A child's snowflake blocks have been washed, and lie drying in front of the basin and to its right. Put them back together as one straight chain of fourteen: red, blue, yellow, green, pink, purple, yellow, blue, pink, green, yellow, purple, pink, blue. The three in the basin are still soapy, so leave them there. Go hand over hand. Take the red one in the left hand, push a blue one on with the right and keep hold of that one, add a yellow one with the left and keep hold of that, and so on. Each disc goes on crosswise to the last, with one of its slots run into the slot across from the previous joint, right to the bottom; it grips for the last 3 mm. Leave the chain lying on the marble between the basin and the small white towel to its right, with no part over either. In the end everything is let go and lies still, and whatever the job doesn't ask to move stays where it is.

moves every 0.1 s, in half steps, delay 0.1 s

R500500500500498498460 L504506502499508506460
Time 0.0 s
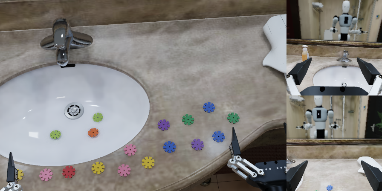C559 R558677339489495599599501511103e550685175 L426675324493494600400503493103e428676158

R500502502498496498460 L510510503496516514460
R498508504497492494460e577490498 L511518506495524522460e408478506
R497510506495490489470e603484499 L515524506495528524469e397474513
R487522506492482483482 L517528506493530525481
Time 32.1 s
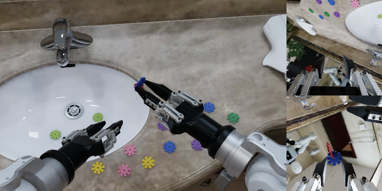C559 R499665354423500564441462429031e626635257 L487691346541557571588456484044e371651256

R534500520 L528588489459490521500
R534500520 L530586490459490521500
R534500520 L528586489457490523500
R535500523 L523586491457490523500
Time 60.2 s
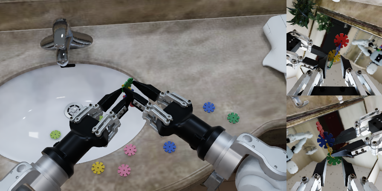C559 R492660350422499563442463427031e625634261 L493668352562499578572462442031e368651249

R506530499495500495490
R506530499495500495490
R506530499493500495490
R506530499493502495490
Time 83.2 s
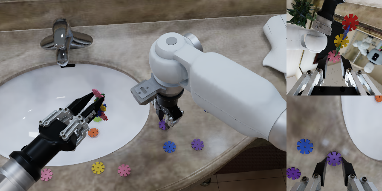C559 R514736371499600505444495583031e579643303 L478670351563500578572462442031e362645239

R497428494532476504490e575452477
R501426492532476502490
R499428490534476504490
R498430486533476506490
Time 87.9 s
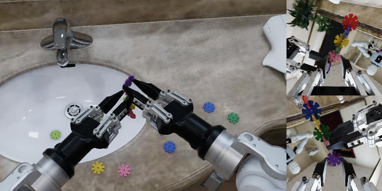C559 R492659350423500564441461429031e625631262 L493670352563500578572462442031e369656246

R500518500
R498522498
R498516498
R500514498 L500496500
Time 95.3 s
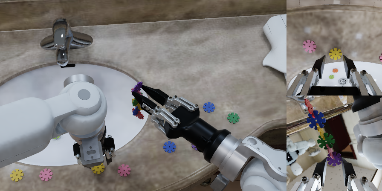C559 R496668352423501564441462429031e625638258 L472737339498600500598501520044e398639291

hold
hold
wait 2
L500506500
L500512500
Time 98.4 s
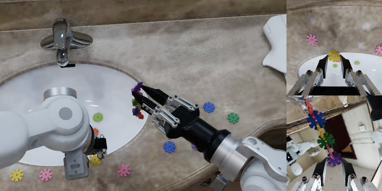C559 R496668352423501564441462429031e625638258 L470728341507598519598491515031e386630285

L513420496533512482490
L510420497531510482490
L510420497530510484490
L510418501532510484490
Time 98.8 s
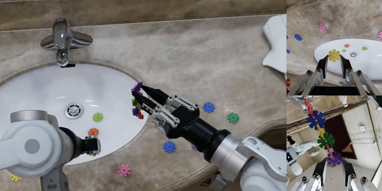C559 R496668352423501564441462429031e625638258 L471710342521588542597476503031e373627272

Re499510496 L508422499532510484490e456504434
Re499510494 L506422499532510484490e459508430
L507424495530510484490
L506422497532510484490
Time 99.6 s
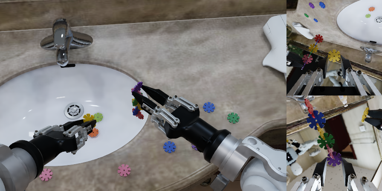C559 R496668352423501564441462429031e625639257 L473679344545553572588461474031e359625246

L506426501530510484490
L508428503532508486490
L517432506532508486490e497514479
L525436507530510486490e501520494
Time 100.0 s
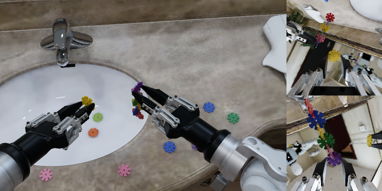C559 R496668352423501564441462429031e625639257 L475665345553533578582459461031e357625239

R494500497 L536450519530508484490
R491500495 L549464524530508486490
R493500495 L534488515515506492490
R491500495 L526498515511502495490
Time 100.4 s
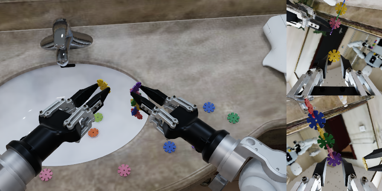C559 R495668352423501564441462429031e625639257 L483656348561510579575461447031e359631244

R489500493 L532498516513502494490
R487500490 L536504515511504493490
R491502493e496512498 L524504515508502497490
R493504495e497512496 L517508510
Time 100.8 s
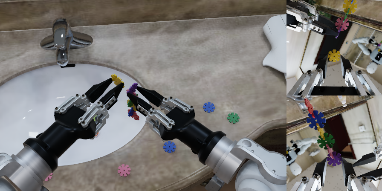C559 R494668351423501564441462429031e624640258 L489656350563501578573462442031e363635250

R494500497 L509512507e509522507
R497500496 L507514505e508522503
R497498496 L507510507
R496498498 L507508507
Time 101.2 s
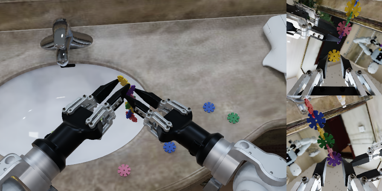C559 R493668350423501564441462429031e624642257 L492659351563501578572463442031e365639253

R496498498 L507506507
R496500498 L505508505
L504504502
hold
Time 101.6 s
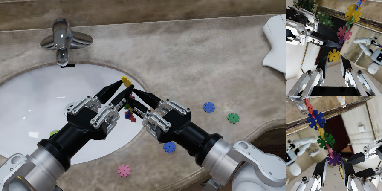C559 R492668350423501564441462429031e624642258 L493661352563501578573463442031e366640254

hold
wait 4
L500502502
L499506504
L500514502
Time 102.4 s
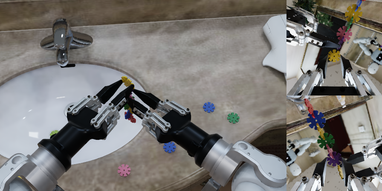C559 R492668350423501564441462429031e624642258 L493661353562500578573463442031e366641255

L500518500
R500496500502500502490 L500520498498500500490
R500492500 L500520498
R498492500 L498520498496500501490e501514490
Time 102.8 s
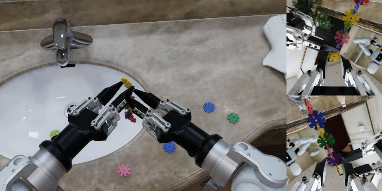C559 R492668350423501564441461429031e624642257 L493663353562500578573463442031e366642255

R498488500504500502490 L498522498496500503490e500514488
R498480500 L496524498496500503490
R498478500 L496526498494500503490
R498480500 L494524499494500503490
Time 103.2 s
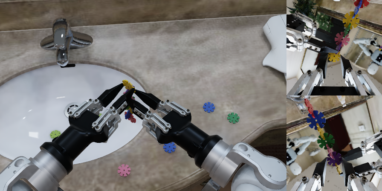C559 R492668350423500564441461429031e624642257 L494664352563500578572463442031e367644254

R498480502 L494518499
R498480502 L496518499
R498480502 L496518501
R498480502 L496518501
R498482502 L496518501
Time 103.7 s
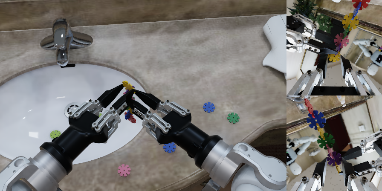C559 R492667350423500564441462429031e624642257 L494664352563501578572462442031e366643254

R498486502 L496520499
R498488500 L496524499496498503490
R498490500 L494524499496498503490
R498492500 L494526499496498503490
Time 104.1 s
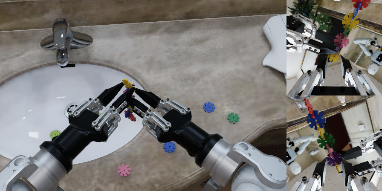C559 R492666350423500564441462429031e624642257 L494663352563500578572463442031e366643254

R498494500 L494528499494498503490
L496530499494498503490
L496530498494500503490
L494530497493500505490
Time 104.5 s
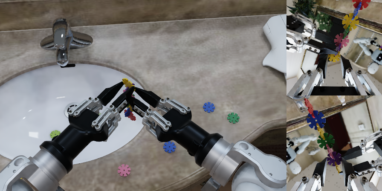C559 R492666350423499564441462429031e624642257 L494662352563499578572463442031e366643254

L494532497493500505490
L496532499493498505490
L496532499494498503490
L496532499494500503490
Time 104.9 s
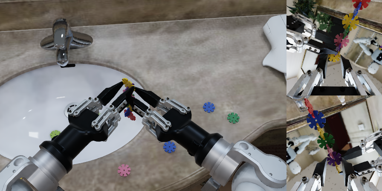C559 R492666350423499564441462429031e624642257 L494662352562499578572463442031e366643254

L496532498494500503490
L494532497491500505490
L494534497491498505490
L496534498493498505490
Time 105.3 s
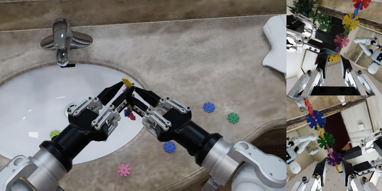C559 R492666350423499564441462429031e624642257 L493662352563499578572463442031e366643254

L496534499493500505490
L496534499494500503490
L496534498494500503490
L496534498493498505490
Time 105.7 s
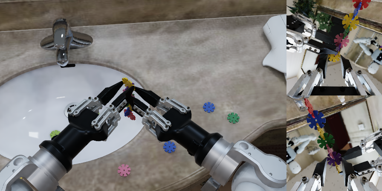C559 R492666350423499564441462429031e624642257 L493662353563499578572463442031e366643254

L496534498493500505490
L496534498491500505490
L496534498491500505490
L496534498493500505490
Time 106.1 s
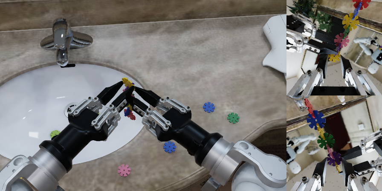C559 R492665350423499564441462429031e624642257 L493662353563499578572463442031e366643254

L496534498493498505490
L496534498493498505490
L496534498492500503490
L496534498492500503490
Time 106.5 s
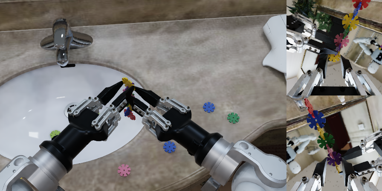C559 R492665350423499564441462429031e624642257 L493662353562499578572463442031e366643254

L496534498493500505490
L496534498493500505490
L496534498493500505490
R500512500498500500504 L496524499496500501490
R500524500496500498500 L498514500498500500490
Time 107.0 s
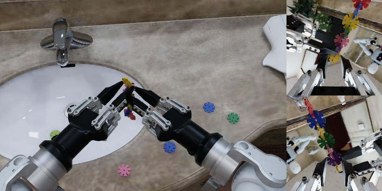C559 R492665350423499564441462429031e624642258 L493662353563499578572463442031e366643254

R500522498497500496514 L498514500
R502520498496500498513 L500516500
R515522490496500498510 L500516498
R528526485 L500514498
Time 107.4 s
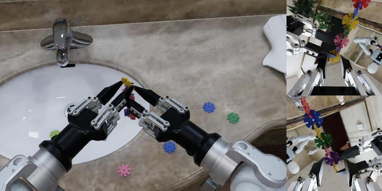C559 R492665349423498563442462428043e624641256 L493662353563499578572462442031e366644253

R541534477485508494500 L500514498
R552542472475514491500 L500512498e501512492
R549556478467518488500 L498506500e501512492
R546568488461522487500
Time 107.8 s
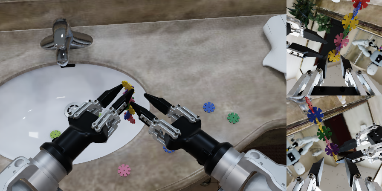C559 R499667345427508568436456437043e627636252 L493665353562501578572462443031e367645253

R539572495459522487500 L498498502
R536570501461522487500
R533568508463522487500 L496502501
R529568508463520487500 L496502499
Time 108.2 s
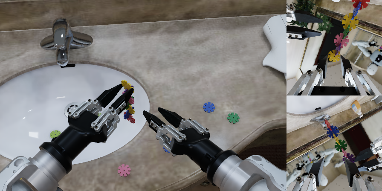C559 R504678346440531574425447460043e628634251 L493664353563501578572462442031e367645253

R525568507463520487500 L494504501
R525566509463520489500e485532522 L496506499
R523566509463520489500e480538528 L494506501
R525570509463522487500 L496506501
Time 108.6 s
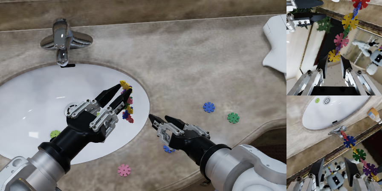C559 R508688349452552571418445485043e625639257 L492665353563501578572462442031e366645252

R523570509463520487500 L494506501e500514488
R523564513463520489500 L494506499e500514486
R525566513463520487500 L494506501
R523564513463520487500 L494506503
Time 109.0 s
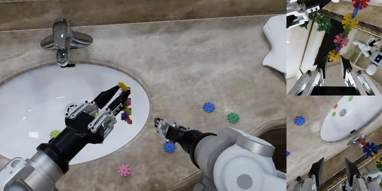C559 R510697351464569563414449507043e620645264 L491666353563501578572462442031e366646251

R521566511463520487500 L494504501
R521564511463520487500 L494504501
R519566509463520489500 L494504501
R519566507463520489500 L494504501
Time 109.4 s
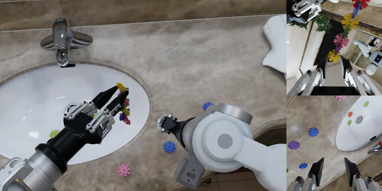C559 R512708354477584549414459531043e611650275 L490667353563501578572462442031e366646250

R520568505463520487500 L494504501
R518566502463520487500 L496504501
R516568498461520487500 L496506501e502514488
R519570496461520487500e449490552 L496506499e502514488
